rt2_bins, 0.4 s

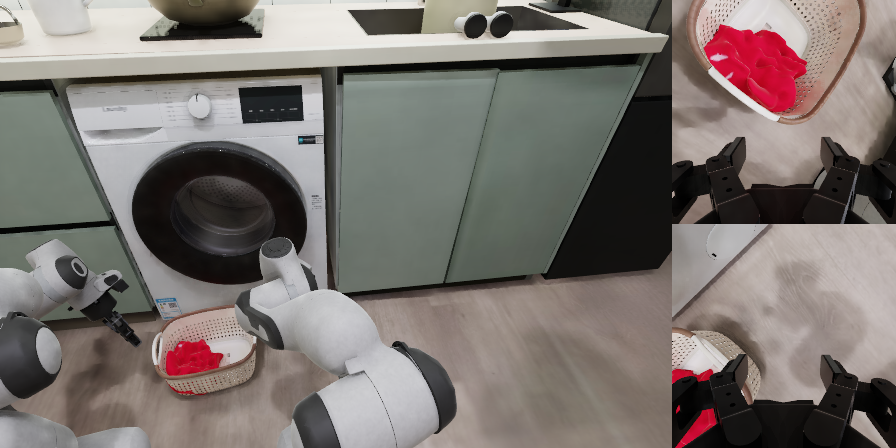R 369 -149 269, 19 0 -98, -64 -76 -12, 65. L 359 278 255, -23 -42 -88, -65 -61 46, 66. Camera -336 -197 1157, 78 -10 -62, -13 -99 0

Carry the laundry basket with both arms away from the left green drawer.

0 143 168 110 119 112 208 95 142 136 107 103 169 199 94
